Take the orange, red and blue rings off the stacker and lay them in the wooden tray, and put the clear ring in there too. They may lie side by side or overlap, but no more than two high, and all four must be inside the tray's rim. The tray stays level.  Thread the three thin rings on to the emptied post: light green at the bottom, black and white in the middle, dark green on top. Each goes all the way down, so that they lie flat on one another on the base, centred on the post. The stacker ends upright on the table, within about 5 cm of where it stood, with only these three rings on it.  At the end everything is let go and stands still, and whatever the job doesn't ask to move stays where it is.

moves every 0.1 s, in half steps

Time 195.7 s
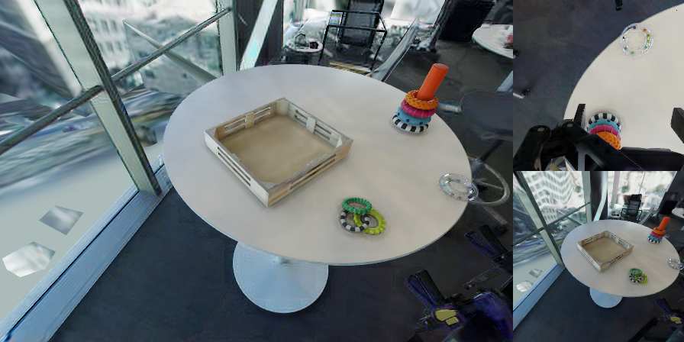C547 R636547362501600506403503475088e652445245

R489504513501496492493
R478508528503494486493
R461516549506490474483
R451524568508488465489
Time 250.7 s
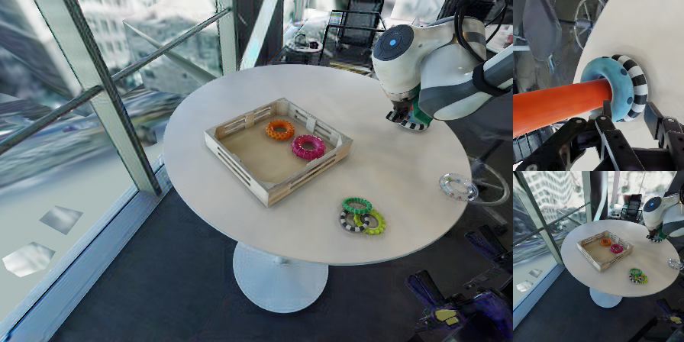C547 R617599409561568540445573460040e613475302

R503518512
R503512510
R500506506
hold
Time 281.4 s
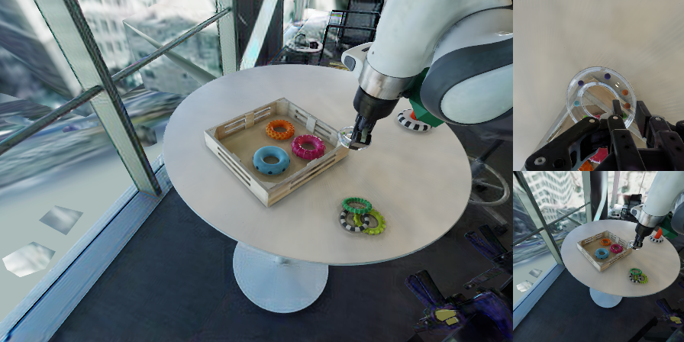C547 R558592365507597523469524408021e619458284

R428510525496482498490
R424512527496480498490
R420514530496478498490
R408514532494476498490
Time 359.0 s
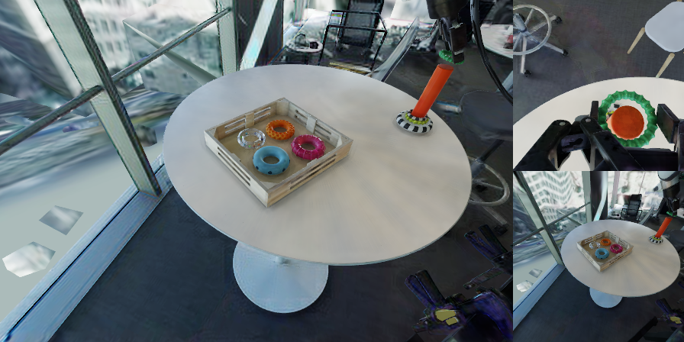C547 R633562416555582486474500403063e623481312

R500494494
R500494494
R502498494
R502498496
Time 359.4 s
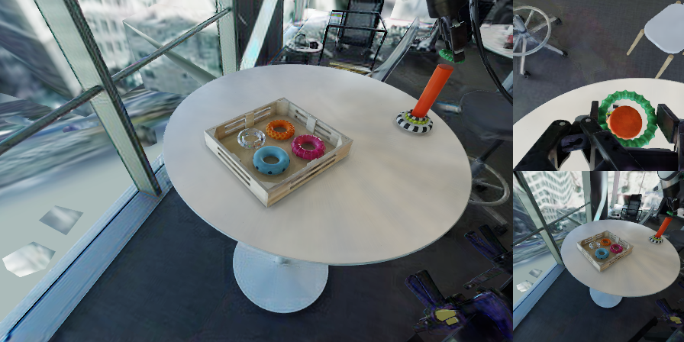C547 R632561416556582485475500403063e623482312

R502500496
R502500496
R500510494
R497522490
R497532492
R498540496
R498544500
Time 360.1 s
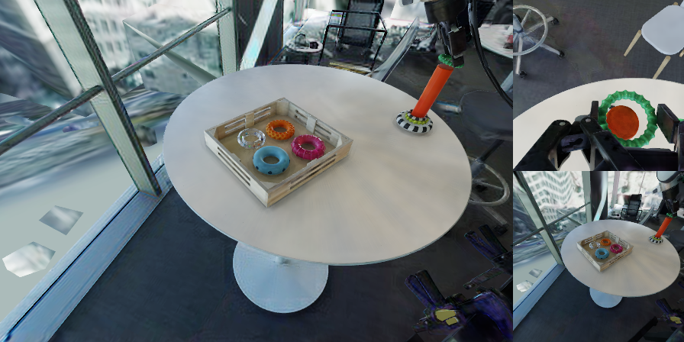C547 R632564414556581484475498403063e623482313

R498546504
R499550508501502490490
R499552510501502480490
R495568510498502474490
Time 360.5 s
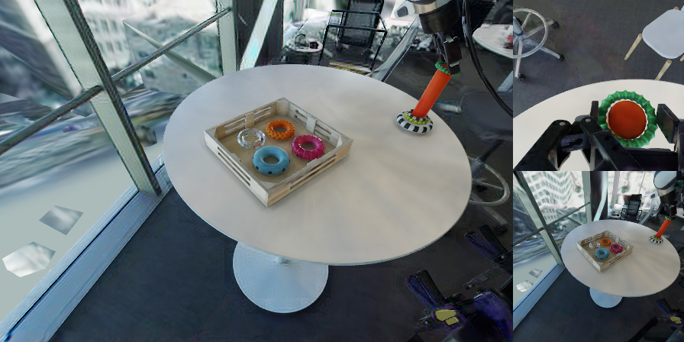C547 R633570414560579483476498403063e622485314

R490584507496502468490
R489596511498502476490
R489600517503502484490
R495580518505502490490
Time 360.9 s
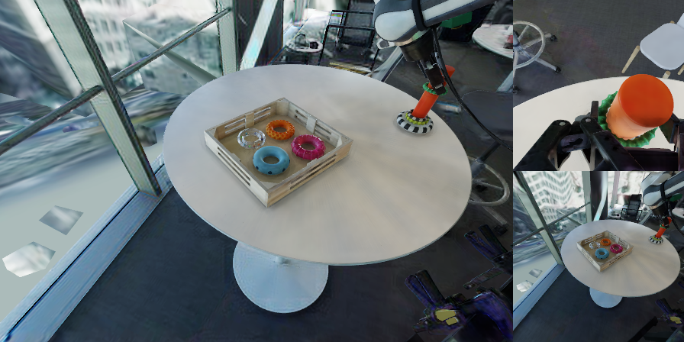C547 R632584414567572480475496403063e618496319

R497576518508502493490
R495578520508502495490
R495562518508502497490
R495558516508502497490
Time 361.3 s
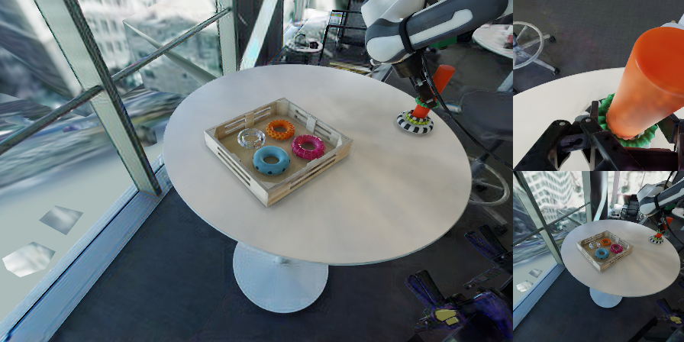C547 R632595414568570480475496403063e617503321

R495554516508502497490
R495552514508502499490
R495552514508502499490
R495538514508502499490
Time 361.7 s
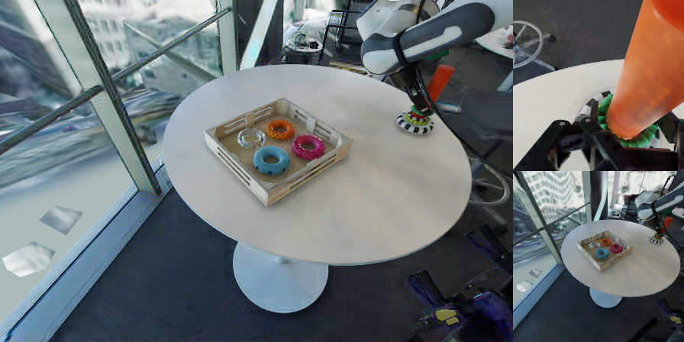C547 R632601414569570480475496403063e617507322

R495526514508502499490
R495514514508502501516
R495508514508502501516
R477498516508502501516
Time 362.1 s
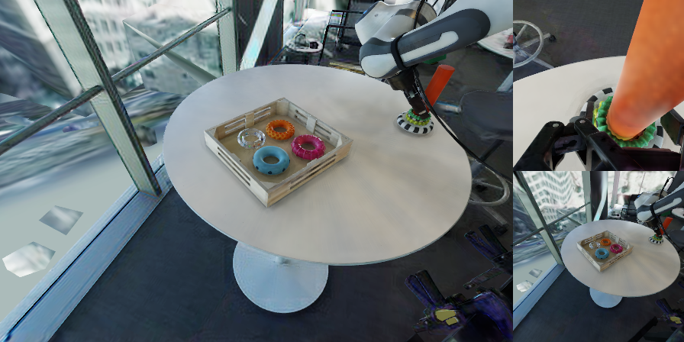C547 R631603414569570480475497403075e616509322

R459492517508502501507
R441476516
R427464513
R440432504
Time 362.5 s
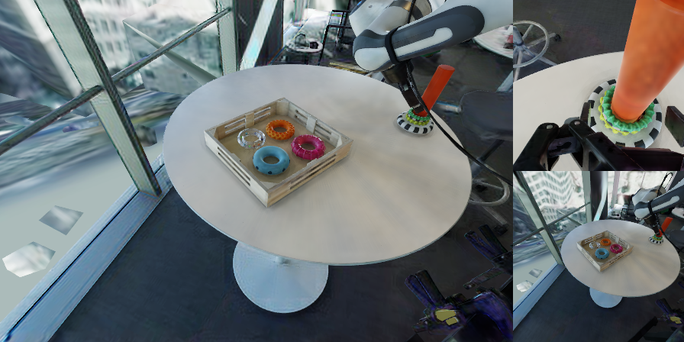C547 R625597417569570483475500403078e615510322

R458406499
R478408500
R492412501
R498440496
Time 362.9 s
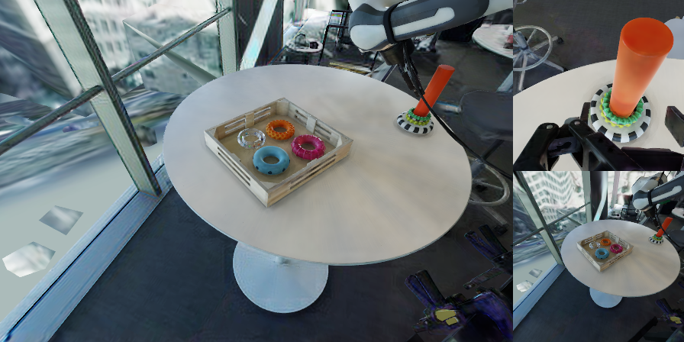C547 R622585418569570483474502403078e614509321

R500468494
R497490492
R499498490
R497500490
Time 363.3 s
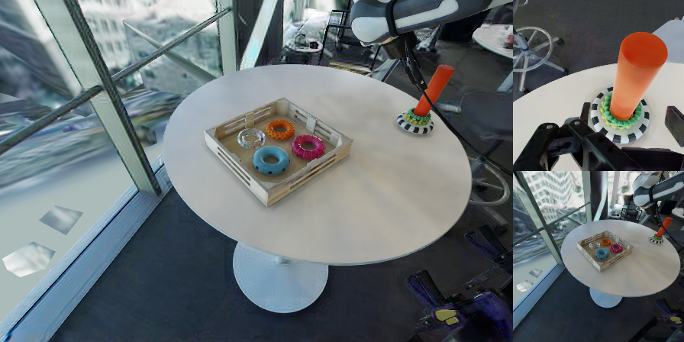C547 R622582419569571483474502403078e614508321

R497500490
R497500492
R498498494
R498498494
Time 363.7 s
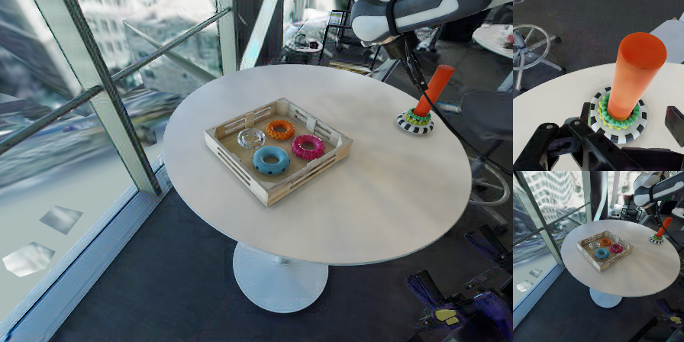C547 R622582418568571482474500403078e614508321

R496498496
R498498496
hold
hold
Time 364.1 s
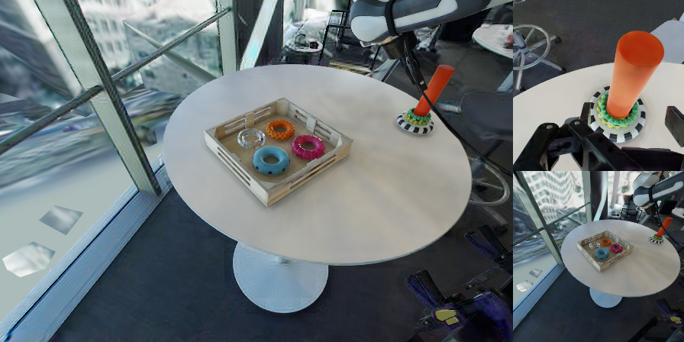C547 R621582418568571482474500403078e614508321

hold
hold
hold
hold
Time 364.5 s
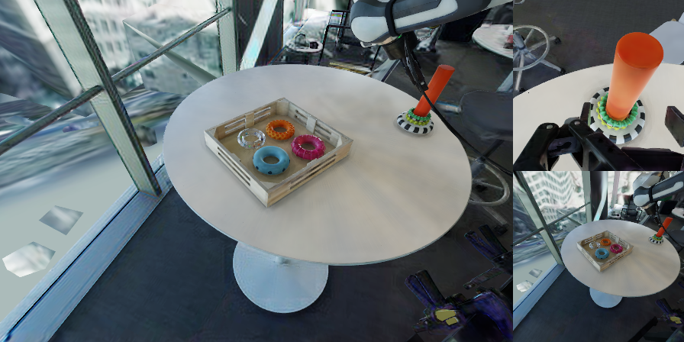C547 R622582417568571482474500403078e614508321

hold
hold
hold
hold
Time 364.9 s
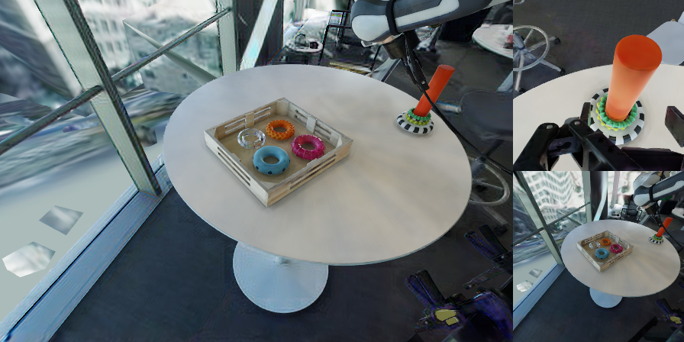C547 R622582417568571481474500403078e614507321

R498502502
R496502502
R496502502
R496502504
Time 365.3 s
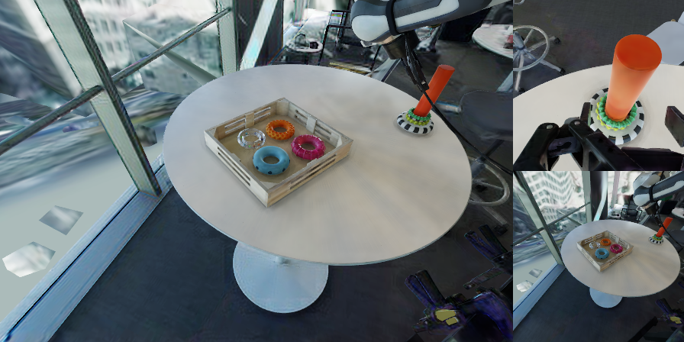C547 R622582417568571481474500403078e614507321

R498502504
R498502504
hold
hold
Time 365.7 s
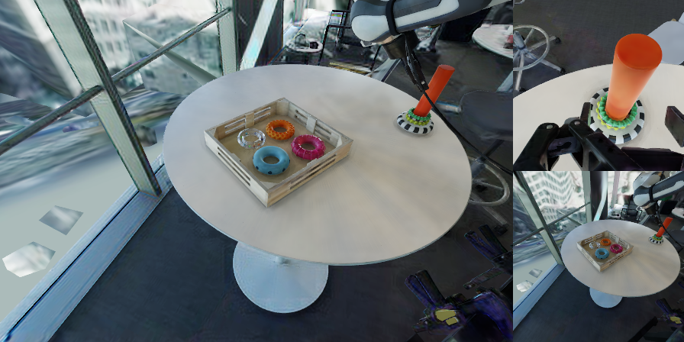C547 R622582417568571482474500403078e614507320

hold
hold
hold
hold
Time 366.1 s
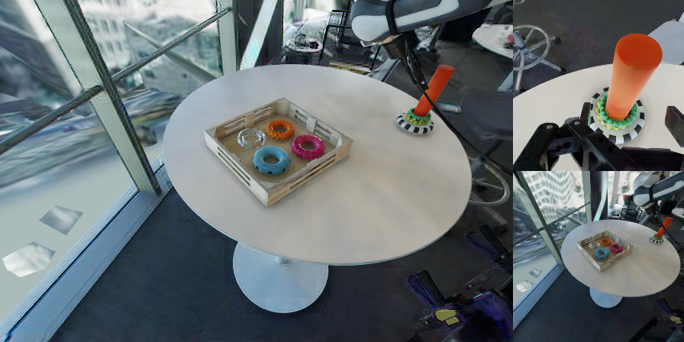C547 R622582417568571482474500403078e614507320

done
